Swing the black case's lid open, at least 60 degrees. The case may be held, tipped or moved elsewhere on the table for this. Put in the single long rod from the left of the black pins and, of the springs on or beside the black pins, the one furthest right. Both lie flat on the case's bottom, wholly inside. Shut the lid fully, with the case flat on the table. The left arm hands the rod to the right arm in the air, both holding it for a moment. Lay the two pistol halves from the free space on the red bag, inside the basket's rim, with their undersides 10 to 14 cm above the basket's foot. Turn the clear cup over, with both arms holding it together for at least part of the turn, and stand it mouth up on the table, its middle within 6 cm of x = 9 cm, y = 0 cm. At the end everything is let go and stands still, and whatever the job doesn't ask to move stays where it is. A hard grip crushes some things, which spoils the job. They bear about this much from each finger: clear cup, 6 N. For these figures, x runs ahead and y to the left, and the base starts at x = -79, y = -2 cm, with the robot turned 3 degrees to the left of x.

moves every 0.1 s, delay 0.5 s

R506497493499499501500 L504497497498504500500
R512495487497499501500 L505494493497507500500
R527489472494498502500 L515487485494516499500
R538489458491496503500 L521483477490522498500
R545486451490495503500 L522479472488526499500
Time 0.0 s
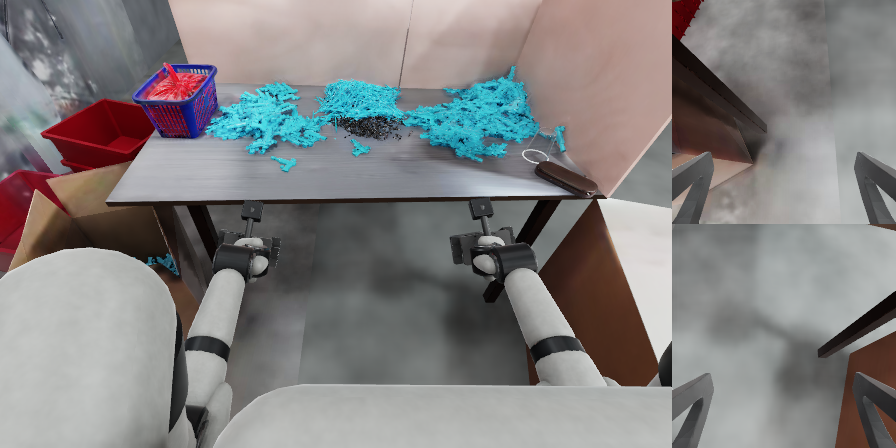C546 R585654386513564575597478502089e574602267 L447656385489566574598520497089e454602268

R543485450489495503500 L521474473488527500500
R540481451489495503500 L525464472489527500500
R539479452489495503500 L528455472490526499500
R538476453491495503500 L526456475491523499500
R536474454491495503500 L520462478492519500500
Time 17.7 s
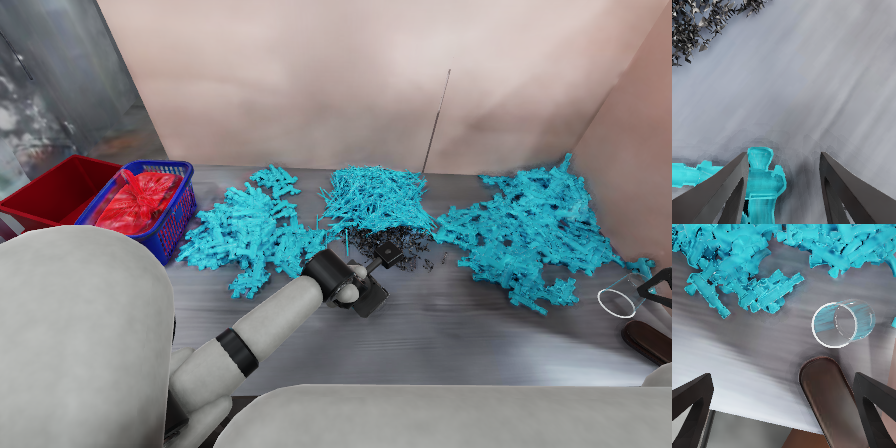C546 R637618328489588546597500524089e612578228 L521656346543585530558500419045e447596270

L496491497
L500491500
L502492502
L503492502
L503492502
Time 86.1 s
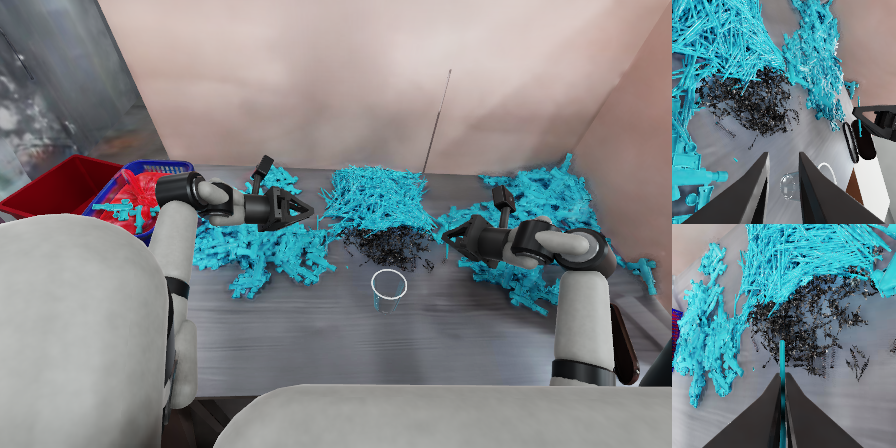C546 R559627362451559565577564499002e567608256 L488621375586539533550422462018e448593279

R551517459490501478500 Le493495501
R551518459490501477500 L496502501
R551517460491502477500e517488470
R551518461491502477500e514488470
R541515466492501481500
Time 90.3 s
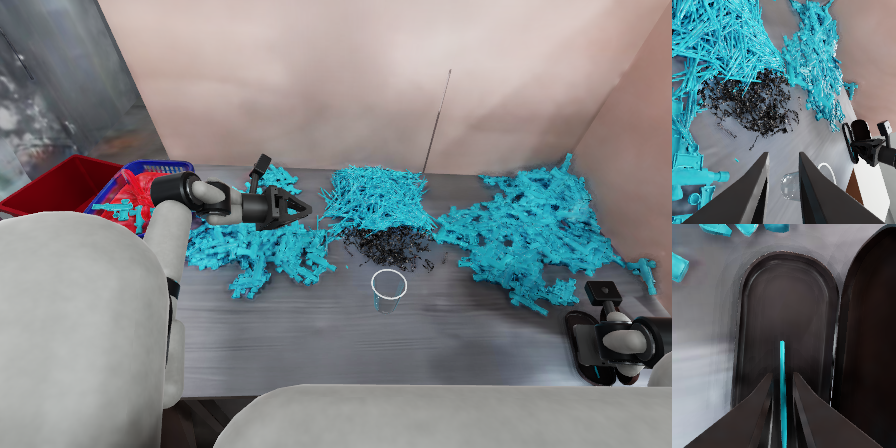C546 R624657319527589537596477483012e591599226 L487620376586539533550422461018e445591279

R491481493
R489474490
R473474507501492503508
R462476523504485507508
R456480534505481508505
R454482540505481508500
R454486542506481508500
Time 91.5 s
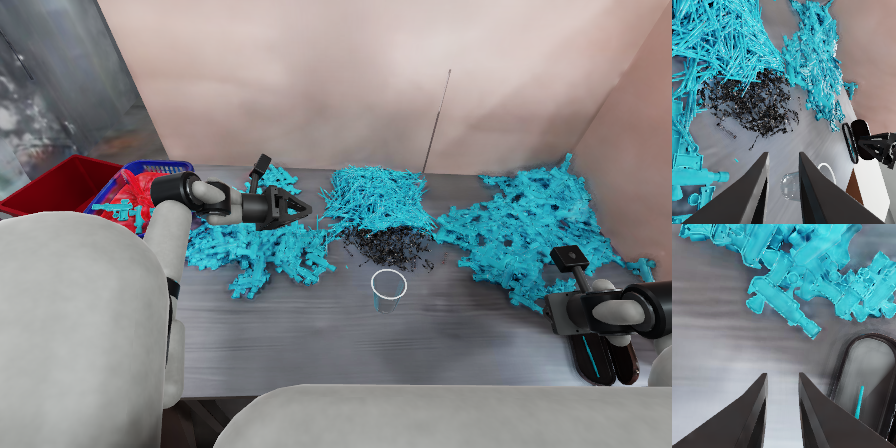C546 R601642332503588548599492509019e595597231 L487620376586539533550422461018e445591279

R471500530499519502500
R472501528498518502500
R472502527498517502500
R471503526498517502500
R473503522498515502500
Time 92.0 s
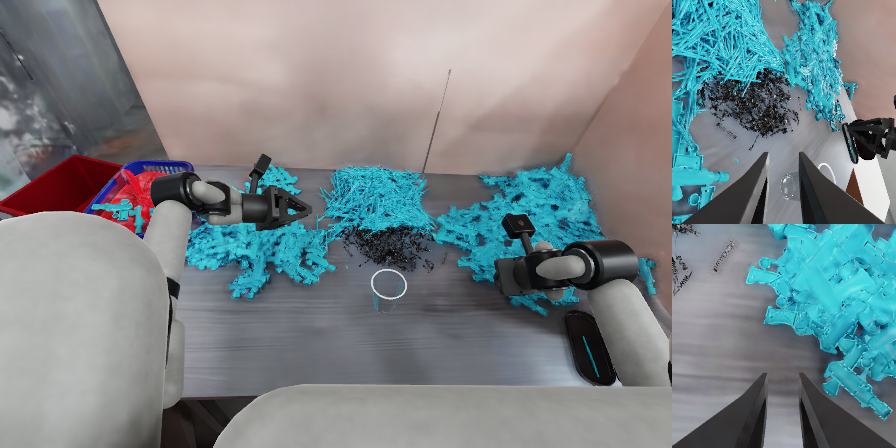C546 R583641349500586550600498505019e587601248 L487620376586539533550422461018e445591279

R476501520499513502500
R485499515500509501500
R491500508500506500500
R498499503500503499500
hold
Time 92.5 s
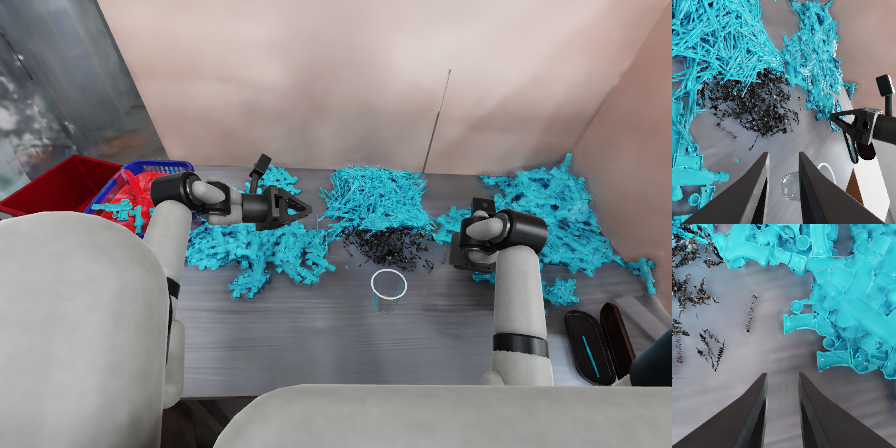C546 R570644362512589545597500474019e554607266 L487620376586539533550422461018e445591279

R503500498
R503501498
R502501498
R502500498
R502500499
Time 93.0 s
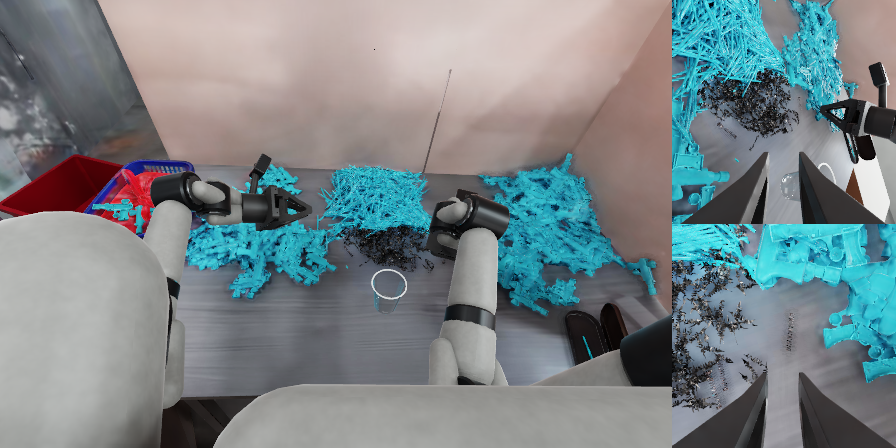C546 R563644368515589543593502464019e539602273 L487620376586539533550422461018e445591279

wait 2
R502503502
R502506504
R505515507
R507520512e497493510
R506522511e494491512
R502518511
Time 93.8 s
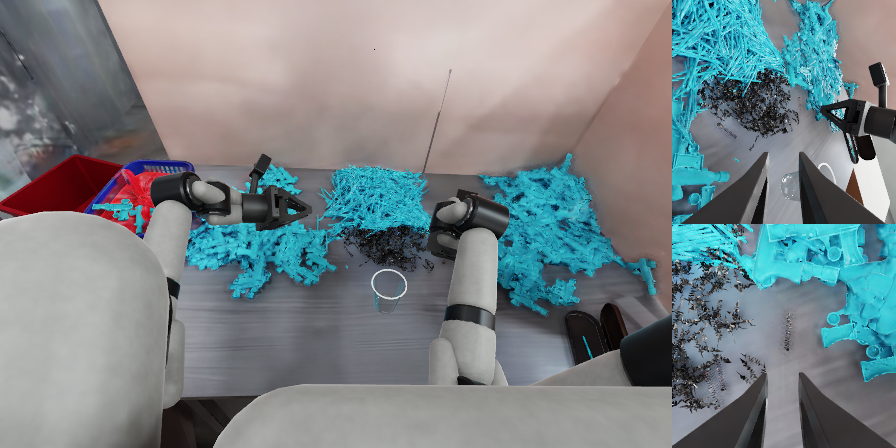C546 R564645368516589543593501464019e539602273 L487620376586539533550422461018e445591279

R499509511501500502500
R500504508
R500501505
R498499503e494496503
R499498502e493496502
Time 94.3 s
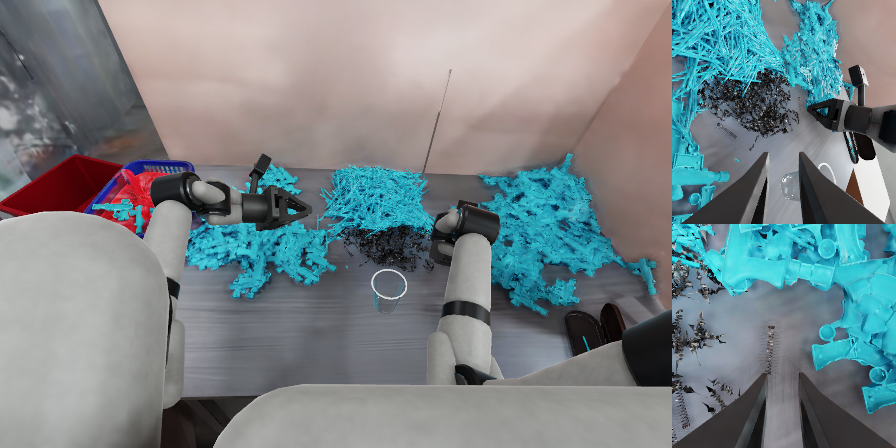C546 R568655371518589541593499463019e539601276 L487620376586539533550422461018e445591279

R497498502
R498499502
R499498501
hold
hold
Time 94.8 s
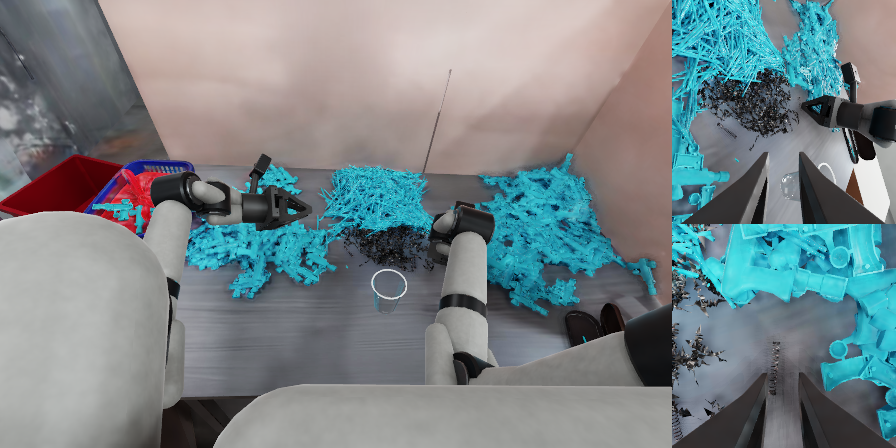C546 R568657373518589542593499463019e539599278 L487620376586539533550422461018e445591279

hold
hold
hold
hold
hold
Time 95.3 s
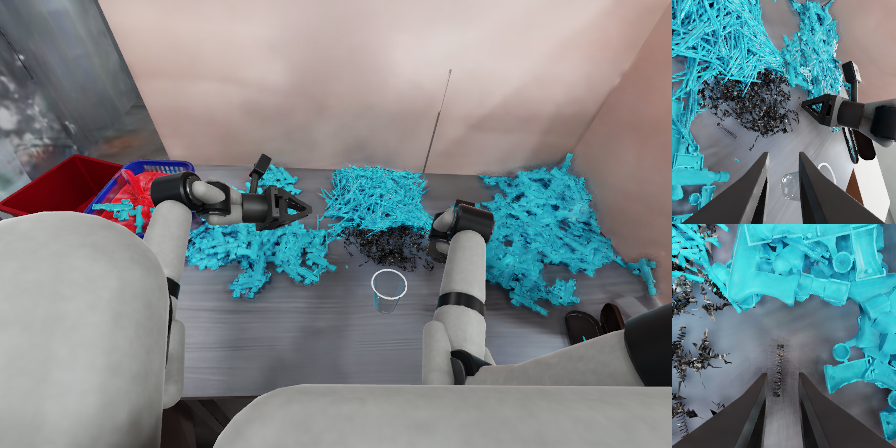C546 R568657374517589542593500463019e538599279 L487620376586539533550422461018e445591279

R500500502500500500495
R500501502500500500495
R500504502
R500505504
R500504504e494494505
R500503502e493495504
R499501502500500500495
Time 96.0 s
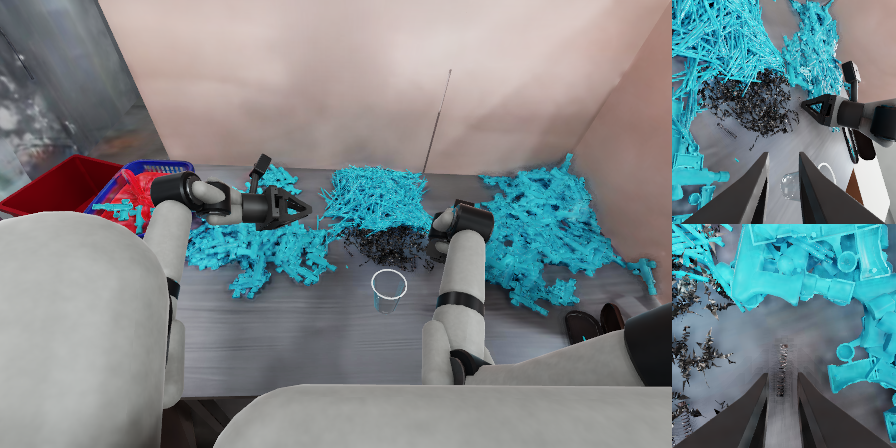C546 R567657374516589542593501463016e537598279 L487620376586539533550422461018e445591279

R500501500500500500495
R500500500500500500495
R500500500500500500495
R500500500500500500495
R500500500500500500495
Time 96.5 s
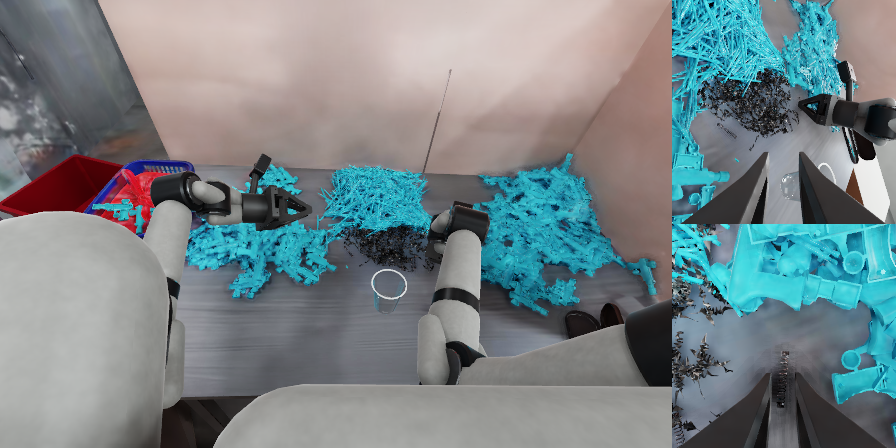C546 R567659375517589542593500463014e536597280 L487620376586539533550422461018e445591279

R500500500500500500495
R500500500500500500495
R500500499500500500506
R500499499
R500497501
